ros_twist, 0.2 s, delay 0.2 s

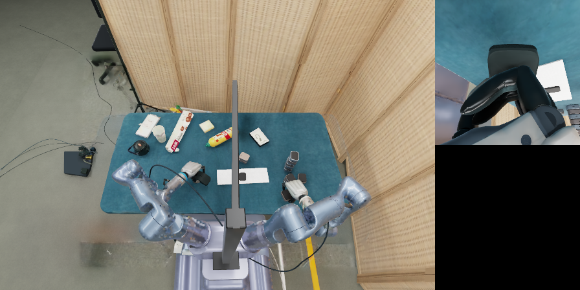R 243 -326 105, -13 39 -91, 95 32 0, 57, tips -25 92 116, -40 139 132, -35 80 77, -48 80 63, -63 77 56. L 339 141 80, -26 -53 -81, 90 -43 0, 46, tips 13 96 110, 33 138 133, 34 76 83, 44 79 65, 61 78 58. Camera -173 17 1266, 52 3 -85, 4 -100 -1

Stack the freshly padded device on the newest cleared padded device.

right_twist: {linear: {x: 0.069, y: -0.120, z: -0.017}, angular: {x: -0.02, y: 0.00, z: -0.32}}
right_gripper: {position: 0.039}
right_thumb: {thumb_x: 0.000, thumb_y: 0.000, thumb_z: 0.000}
right_index: {index_x: 0.000, index_y: 0.000, index_z: 0.000}
right_middle: {middle_x: 0.000, middle_y: 0.000, middle_z: 0.000}
right_ring: {ring_x: 0.000, ring_y: 0.000, ring_z: 0.000}
right_little: {little_x: 0.000, little_y: 0.000, little_z: 0.000}
left_twist: {linear: {x: 0.000, y: 0.000, z: 0.000}, angular: {x: 0.00, y: 0.00, z: 0.00}}
left_gripper: {position: 0.029}
left_thumb: {thumb_x: 0.000, thumb_y: 0.000, thumb_z: 0.000}
left_index: {index_x: 0.000, index_y: 0.000, index_z: 0.000}
left_middle: {middle_x: 0.000, middle_y: 0.000, middle_z: 0.000}
left_ring: {ring_x: 0.000, ring_y: 0.000, ring_z: 0.000}
left_little: {little_x: 0.000, little_y: 0.000, little_z: 0.000}
